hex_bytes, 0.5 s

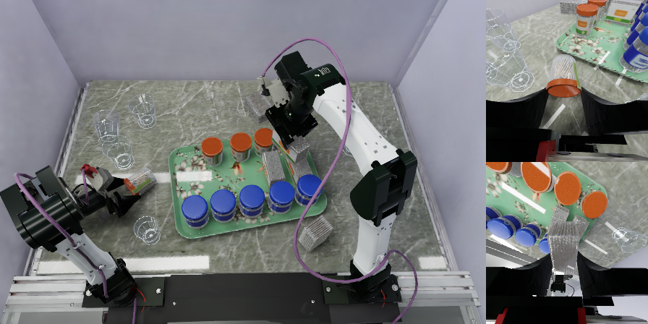R 142 763 529, -17 96 23, 80 0 59, 45. L -314 926 461, 74 19 65, 66 -1 -75, 66. Camera 962, 2 86 51, 100 -2 0

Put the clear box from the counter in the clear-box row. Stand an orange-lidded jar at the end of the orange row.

9344E190E734821A6AFFF800800800800800800B46
